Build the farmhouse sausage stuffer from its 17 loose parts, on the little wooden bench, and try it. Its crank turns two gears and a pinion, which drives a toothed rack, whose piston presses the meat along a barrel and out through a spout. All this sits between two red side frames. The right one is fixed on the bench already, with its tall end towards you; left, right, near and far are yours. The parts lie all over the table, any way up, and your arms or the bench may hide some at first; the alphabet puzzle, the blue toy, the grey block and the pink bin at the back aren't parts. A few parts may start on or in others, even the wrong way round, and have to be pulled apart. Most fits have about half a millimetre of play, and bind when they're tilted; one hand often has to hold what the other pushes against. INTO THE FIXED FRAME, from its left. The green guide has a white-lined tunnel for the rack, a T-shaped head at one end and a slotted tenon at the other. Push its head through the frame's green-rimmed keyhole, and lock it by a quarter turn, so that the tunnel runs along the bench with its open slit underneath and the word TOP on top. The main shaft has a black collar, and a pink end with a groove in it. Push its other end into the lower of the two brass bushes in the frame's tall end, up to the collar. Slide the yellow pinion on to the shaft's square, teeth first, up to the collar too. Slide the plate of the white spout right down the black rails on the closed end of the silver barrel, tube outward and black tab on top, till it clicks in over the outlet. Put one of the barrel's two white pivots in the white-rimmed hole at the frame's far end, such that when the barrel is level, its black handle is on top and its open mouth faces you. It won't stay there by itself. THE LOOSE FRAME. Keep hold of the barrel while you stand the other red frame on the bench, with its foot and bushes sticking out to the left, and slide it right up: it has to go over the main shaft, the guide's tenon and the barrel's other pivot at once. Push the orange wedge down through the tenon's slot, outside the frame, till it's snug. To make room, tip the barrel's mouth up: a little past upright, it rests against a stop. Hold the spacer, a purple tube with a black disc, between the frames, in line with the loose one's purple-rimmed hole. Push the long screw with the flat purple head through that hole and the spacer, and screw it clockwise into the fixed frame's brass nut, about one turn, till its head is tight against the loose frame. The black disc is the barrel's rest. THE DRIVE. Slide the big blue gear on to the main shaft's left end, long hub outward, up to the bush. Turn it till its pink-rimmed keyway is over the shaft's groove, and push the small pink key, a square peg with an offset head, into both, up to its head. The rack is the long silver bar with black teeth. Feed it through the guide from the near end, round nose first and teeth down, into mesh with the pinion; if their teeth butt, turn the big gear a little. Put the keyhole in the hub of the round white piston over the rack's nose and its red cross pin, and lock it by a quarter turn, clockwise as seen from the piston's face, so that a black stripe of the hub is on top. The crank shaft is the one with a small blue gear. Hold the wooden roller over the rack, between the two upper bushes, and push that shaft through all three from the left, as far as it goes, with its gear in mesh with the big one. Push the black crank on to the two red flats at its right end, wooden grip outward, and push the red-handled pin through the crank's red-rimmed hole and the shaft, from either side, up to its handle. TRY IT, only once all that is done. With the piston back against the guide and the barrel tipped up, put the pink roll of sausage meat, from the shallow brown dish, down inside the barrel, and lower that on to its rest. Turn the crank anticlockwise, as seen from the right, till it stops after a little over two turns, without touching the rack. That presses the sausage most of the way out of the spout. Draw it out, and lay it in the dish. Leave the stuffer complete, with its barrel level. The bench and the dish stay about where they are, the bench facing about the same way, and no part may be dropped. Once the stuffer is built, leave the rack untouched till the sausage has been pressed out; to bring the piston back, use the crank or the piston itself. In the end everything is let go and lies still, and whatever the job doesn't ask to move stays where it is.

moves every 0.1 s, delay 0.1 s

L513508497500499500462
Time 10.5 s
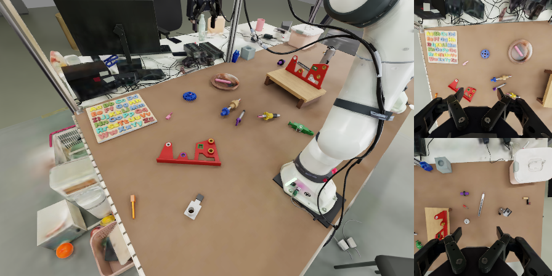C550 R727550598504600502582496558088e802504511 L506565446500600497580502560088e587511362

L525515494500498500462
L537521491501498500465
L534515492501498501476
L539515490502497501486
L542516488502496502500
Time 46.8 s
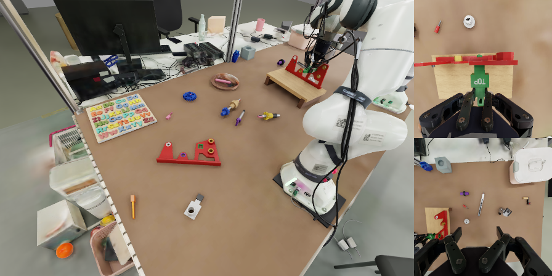C550 R727550598504600502582496558088e802504511 L670625496499600500551500414025e630524388

L498500498500500500514
L498500498500500500513
L498500498500500500513
L499500499500500500506
L502500499
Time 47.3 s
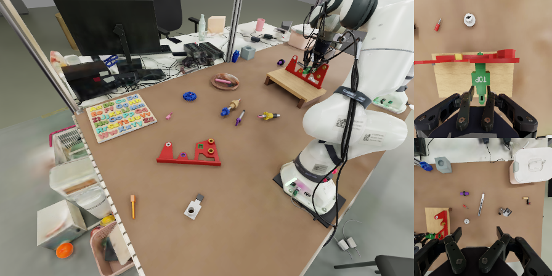C550 R727550598504600502582496558088e802504511 L669625496498600499551500414038e630524388

L503501499
L503501499
L503501499
L503501499
L503501499
L503501499
L503501500
L502501500
L502487500
L501472500
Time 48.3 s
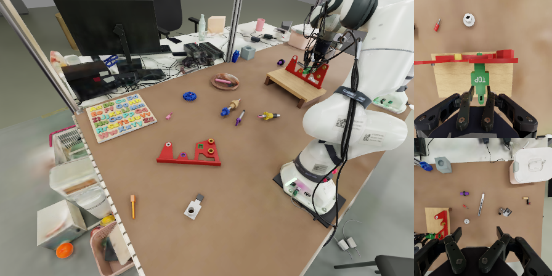C550 R727550598504600502582496558088e802504511 L669625495498600499551500414037e630524388

L494465497500501500518
L487462494499501500517
L477481489497503500514
L467501486496504501500
L461518483496505501500
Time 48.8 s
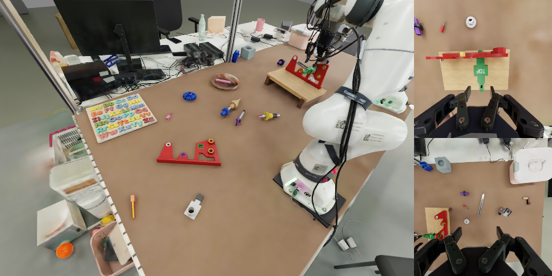C550 R727550598504600502582496558088e802504511 L666614493497600498551500414055e628520384

L469520485496504500500
L470521483497505500500
L470519482498505500500
L467521479498506500500
L474515485500505499500
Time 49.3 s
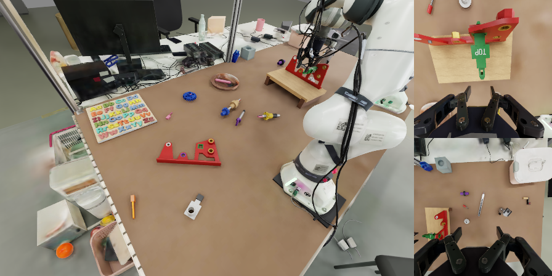C550 R727550598504600502582496558088e802504511 L653621487494599491548495413055e625518383

L473516483500505499500
L472517481500505499500
L468520477499506499500
L475516483500505499500
L474516481500505499500
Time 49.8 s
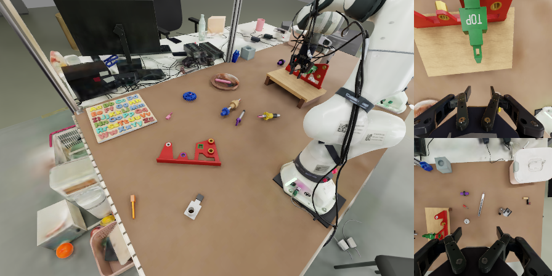C550 R727550598504600502582496558088e802504511 L643628480493599487545492411055e622516380

L473517479499506499500
L470519475499506499500
L476515481500505499500
L476515479500505499500
L475515476499506499500
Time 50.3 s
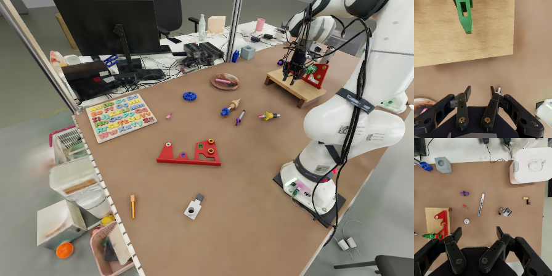C550 R727550598504600502582496558088e802504511 L633634471492598483543488411055e619514377

L472518472499507499500
L478514479500506499500
L478514477500505499500
L477514474500506499500
L474516470499506498500
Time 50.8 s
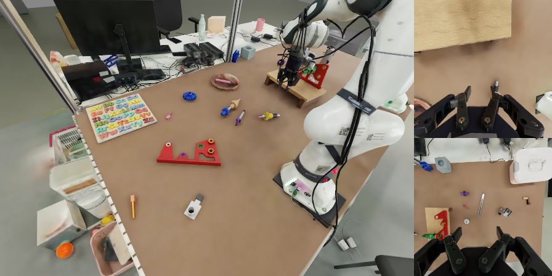C550 R727550598504600502582496558088e802504511 L624639462492597478540483410055e617512374

L479512478500506499500
L479513476500506498500
L479514473500506498500
L478515470500506498500
L481512476501505499500
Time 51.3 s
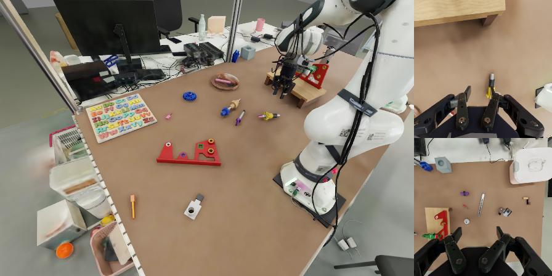C550 R727550598504600502582496558088e802504511 L616645451492596474537478410055e615510371

L483510479501505499500
L486508482501505499500
L487507484501506499500
L488506487501505499500
L489505490502505499500
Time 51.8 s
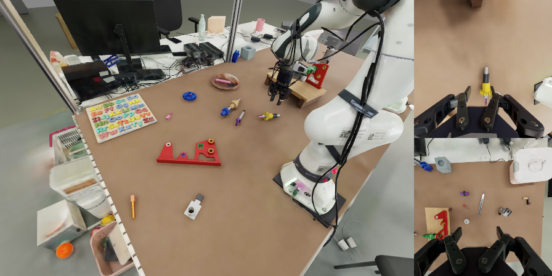C550 R727550598504600502582496558088e802504511 L611649442493595471535475410055e614509369

L490505493502505499500
L491504494502505499500
L491504495502505500500
L491504496503504500500
L491504496503504500500
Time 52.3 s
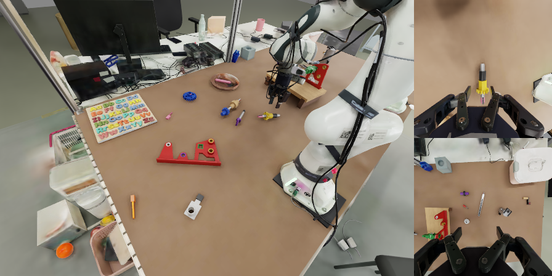C550 R727550598504600502582496558088e802504511 L609650438494595469533473410055e613508367

L492503498503504500500
L493501500503504500500
L494500503503504500500
L495500504503504500500
L495500504503504500500
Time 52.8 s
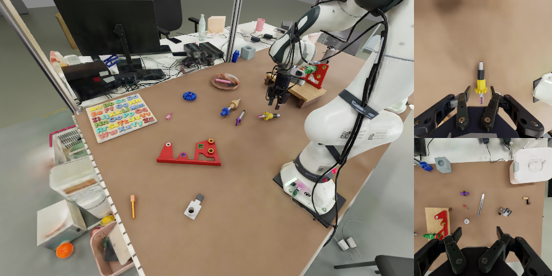C550 R727550598504600502582496558088e802504511 L608651436494595469533473410055e613508367

L495501504503504500500
L495501504503504500500
L495501504503504500500
L495501504503504500500
L495501504503504500500
L496500503502503500500
L497500501
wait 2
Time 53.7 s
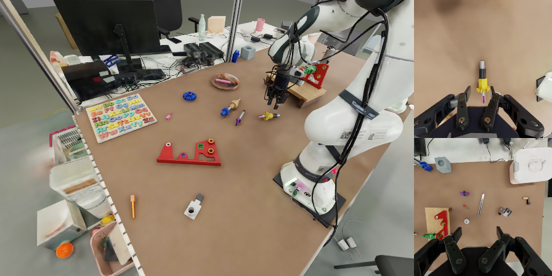C550 R727550598504600502582496558088e802504511 L607651437493596471531474408055e613507366

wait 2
L501503496508501503500
L502507491515501506500
L502516485519500508500
L504519480518499507500
L505517482514498505500
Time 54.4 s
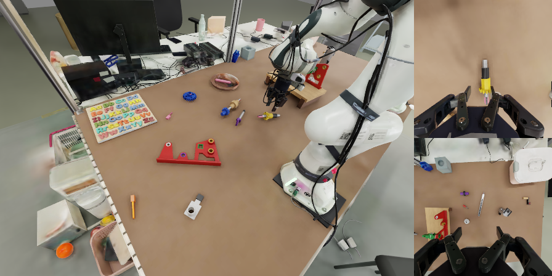C550 R727550598504600502582496558088e802504511 L606655436487598485528490405055e613506362

L504516487509498503500
L502515494505497502500
L499514499503496501500
L499513501501496501500
L499515502500496501500
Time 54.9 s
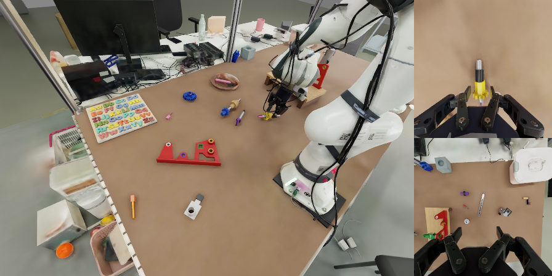C550 R727550598504600502582496558088e802504511 L606660431484599496527500404055e613505360

L500515503500497501500
L500516503500497501500
L500517503500497501500
L500516503500497501500
L500513503500496500500
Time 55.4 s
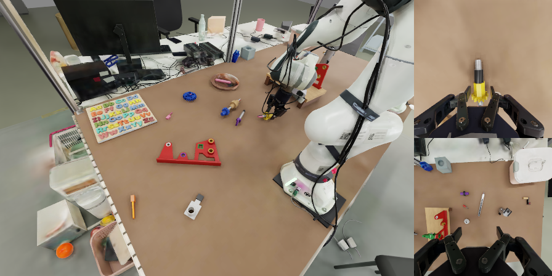C550 R727550598504600502582496558088e802504511 L605663431484599496527501404055e612506363

L500510504500496500500
L500508504500496501500
L501506504500497501500
L501506504499497501460
L501506504499497501460
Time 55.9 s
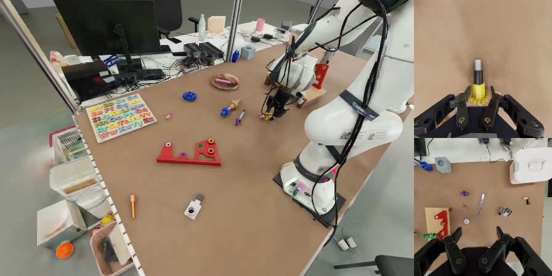C550 R727550598504600502582496558088e802504511 L605665431484599497527501404053e612507364

L501506504499497501460
L501506504499497501460
L501506504499497501469
L501506504499497501471
L501506504499497501471
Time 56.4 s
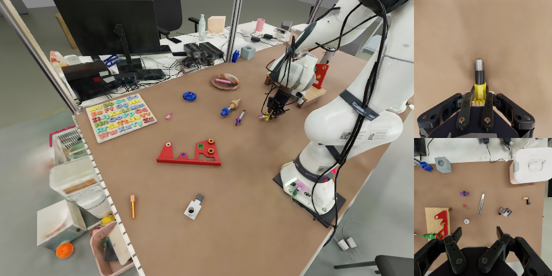C550 R727550598504600502582496558088e802504511 L605665431484599497527501404030e612507364

L501506504499497501471
L500506503
L500506502
L500506501
L500506501
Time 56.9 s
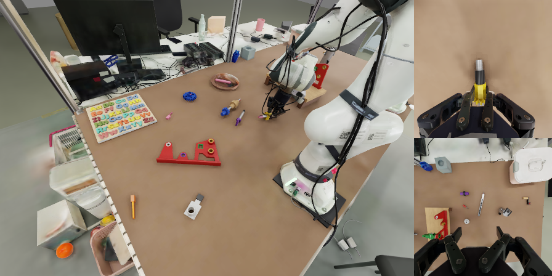C550 R727550598504600502582496558088e802504511 L606665432484599497529502404030e613507364

L500506501
L500506501
L500506501
L500506501
L500506501
L500506501
L500506501
L500506501
L500506501
L500506501
L500506501
L500506501
L500506501
L500506501
L500506501
L500497501
L500487501
L504467504500500501490
L508447507501499501490
L519432515506499502490
L529423520510499502490
L539428525513498503490
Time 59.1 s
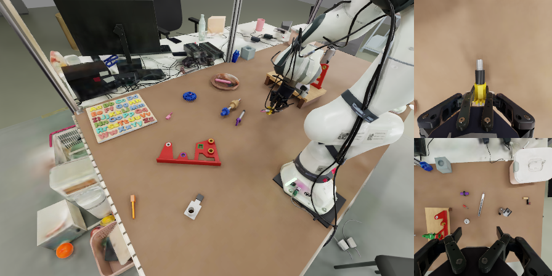C550 R727550598504600502582496558088e802504511 L608654436482598500530506405030e614504357

L545436527515496504490
L544454527515495504490
L539469527514496505490
L534479527513496505490
L522486521510496504490
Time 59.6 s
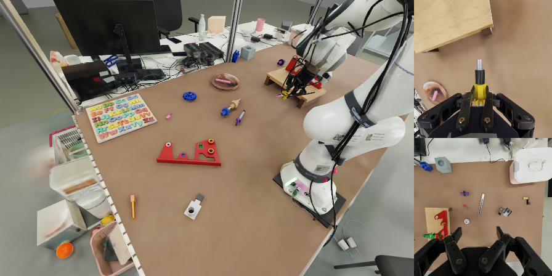C550 R727550598504600502582496558088e802504511 L626636447479596519533525409030e616502345

L523490524510496504490
L526492528511496504490
L533493533513497504490
L528495528510498503490
L529495529510497503490
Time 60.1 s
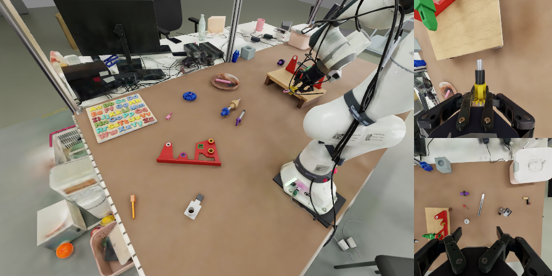C550 R727550598504600502582496558088e802504511 L637633455474591532534540415030e618502348

L529495532511496503490
L532493535513496504490
L525494529510497504490
L526495530511496505490
L527495532512496505490
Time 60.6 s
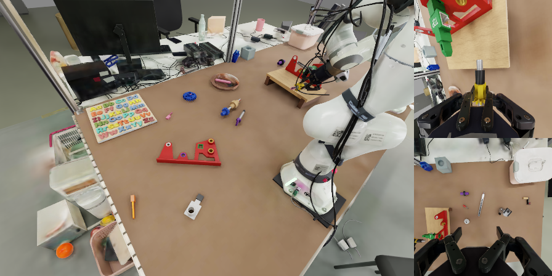C550 R727550598504600502582496558088e802504511 L649633464472585544535552422030e622504356

L531495536514495505490
L526495530511496504490
L526497530510496504490
L523498530509497504490
L522497529509497504490
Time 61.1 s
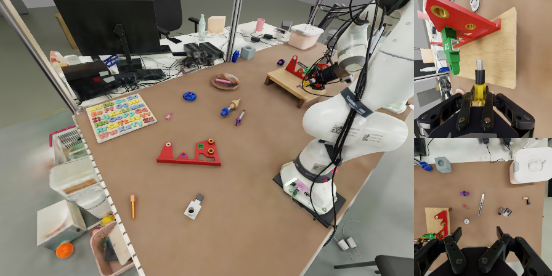C550 R727550598504600502582496558088e802504511 L660633472467578554536563431030e627508364

L518497525507497503490
L516496522506497503490
L513495519505498502490
L510494518504498502490
L508493515503498502490
